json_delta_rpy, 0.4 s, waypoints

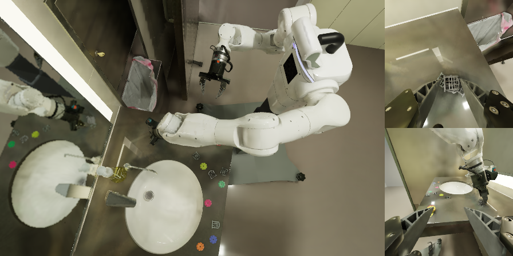R 353 -16 142, 35 90 -26, 93 -37 0, 58. L 622 104 29, 34 -26 -90, -59 -81 1, 45. Camera 479 437 1071, -3 -31 -95, -100 10 0

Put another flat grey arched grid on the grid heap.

{"right": {"position": {"x": 0.1, "y": 0.0, "z": 0.0}}, "left": {"position": {"x": -120.6, "y": 91.6, "z": 12.7}, "rotation": {"roll": -0.3, "pitch": 0.3, "yaw": -12.0}, "grip": 0.45}}
